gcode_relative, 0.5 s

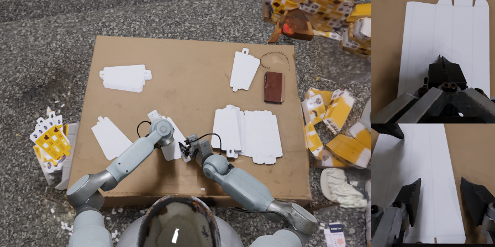R 497 2 17, 57 44 -70, 49 -86 -15, 45. L 539 92 10, 29 1 -96, 49 -86 14, 0. Camera 70 0 1389, 35 0 -94, 3 -100 1

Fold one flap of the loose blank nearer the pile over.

T1 G91 G1 X-3.2 Y-1.6 Z-5.3 A-0.2 B0.0 C0.0 S44.7
T2 G91 G1 X-3.8 Y1.7 Z-7.0 A0.1 B0.0 C-0.1 S0.0
